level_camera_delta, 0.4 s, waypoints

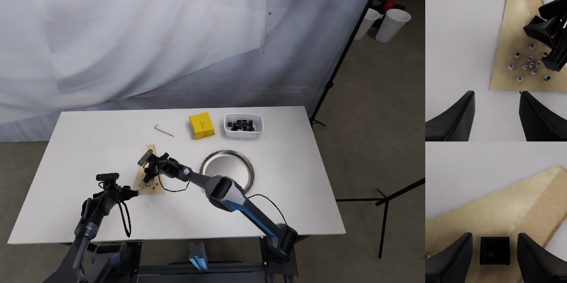R -300 993 483, -58 73 37, 53 0 85, 41. L -366 894 332, -3 83 56, 100 -1 7, 40. Camera 1026, 0 85 53, 100 0 0

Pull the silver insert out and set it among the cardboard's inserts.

R526429483500500501516 L500500500500500500501
